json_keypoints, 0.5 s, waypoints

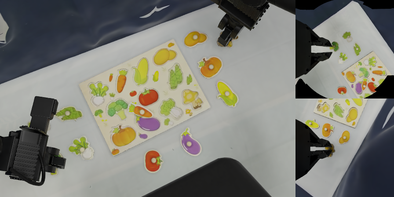R 447 -326 18, 0 0 -100, 49 -87 0, 13. L 288 226 74, 0 0 -100, -50 -86 0, 25. Camera 141 32 1088, 20 -8 -98, -36 -93 0
{"right": {"points": [447.2, -325.9, 137.6, 438.6, -311.6, 17.6, 454.7, -339.9, 17.5]}, "left": {"points": [288.0, 226.0, 193.8, 277.0, 206.8, 73.7, 299.7, 245.9, 73.9]}}

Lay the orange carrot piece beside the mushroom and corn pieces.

{"right": {"points": [434.4, -301.7, 183.0, 422.2, -281.7, 63.1, 445.2, -321.8, 63.0]}, "left": {"points": [287.9, 226.0, 193.7, 276.7, 206.5, 73.6, 299.7, 246.1, 73.8]}}
